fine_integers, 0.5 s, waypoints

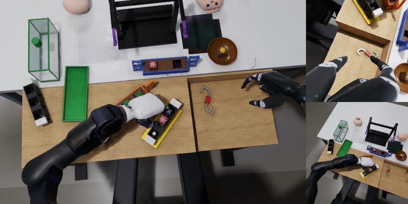R 424 -275 170, -14 57 -81, 93 35 8, 42, tips -3 91 169, -5 151 186, -15 93 120, -33 96 122, -55 97 120. L 383 -23 86, -38 -33 -86, 58 -81 6, 29, tips -1 109 159, 0 161 168, 8 104 106, 27 105 107, 46 109 109. Camera 223 20 1014, 23 -2 -97, -7 -100 0
42440,-27487,17045,-14597,-21764,-5632,4223,-348,9089,16942,-489,15061,18617,-1549,9293,11990,-3332,9561,12216,-5474,9662,11951,38273,-2280,8592,27155,8389,-7001,2864,-67,10884,15885,-33,16112,16763,835,10361,10608,2708,10482,10684,4575,10907,10944

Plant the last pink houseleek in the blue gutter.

42441,-27482,17045,-14586,-21771,-5648,4806,-350,9148,16923,-488,15029,18616,-1548,9296,11977,-3332,9561,12216,-5474,9662,11951,38197,-2085,8572,27112,8469,-6992,0,-59,10977,15857,-33,16112,16763,835,10361,10608,2708,10482,10684,4575,10907,10944
